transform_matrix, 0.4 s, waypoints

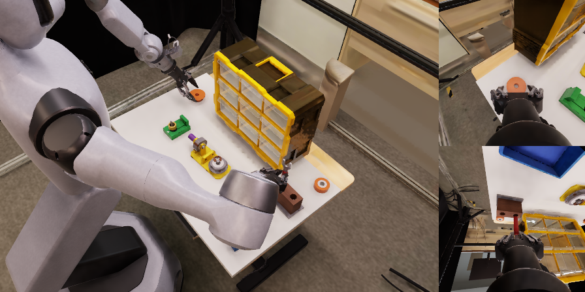R 519 -315 148, 79 21 -57, -25 97 0, 18. L 582 274 18, 44 -36 -82, -64 -77 -1, 87. Camera -55 -728 1128, 38 50 -78, 79 -61 0
right matrix: -0.554 -0.252 0.794 0.519 -0.143 0.968 0.208 -0.315 -0.820 0.001 -0.572 0.148; gripper: 0.018
left matrix: 0.630 -0.639 0.441 0.582 -0.529 -0.769 -0.359 0.274 0.569 -0.007 -0.822 0.018; gripper: 0.087

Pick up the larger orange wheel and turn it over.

right matrix: -0.555 -0.251 0.793 0.518 -0.143 0.968 0.207 -0.315 -0.820 0.002 -0.573 0.147; gripper: 0.000
left matrix: 0.629 -0.643 0.436 0.582 -0.530 -0.766 -0.365 0.271 0.569 -0.002 -0.823 0.017; gripper: 0.036
